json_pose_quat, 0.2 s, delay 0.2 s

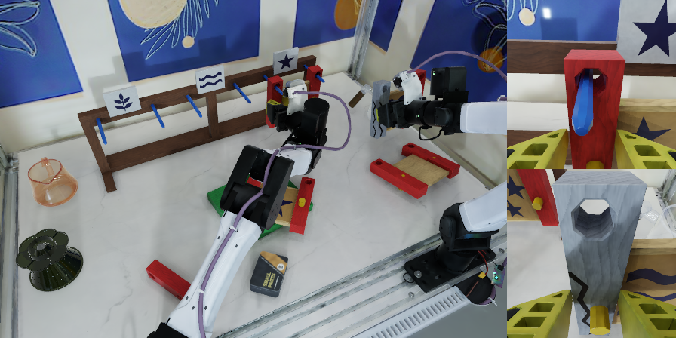R 361 -375 145, 87 5 -50, 5 -100 -1, 32. L 527 -145 135, 100 4 2, 4 -100 1, 33. Camera -200 257 693, 65 -29 -70, -41 -91 0
{"right": {"position": [0.361, -0.375, 0.145], "rotation": [0.018, -0.866, -0.017, -0.500], "gripper": 0.032}, "left": {"position": [0.527, -0.145, 0.135], "rotation": [0.011, -0.700, -0.015, -0.714], "gripper": 0.033}}

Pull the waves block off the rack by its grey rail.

{"right": {"gripper": 0.000}, "left": {"position": [0.543, -0.143, 0.133], "rotation": [0.014, -0.704, -0.011, -0.710], "gripper": 0.000}}
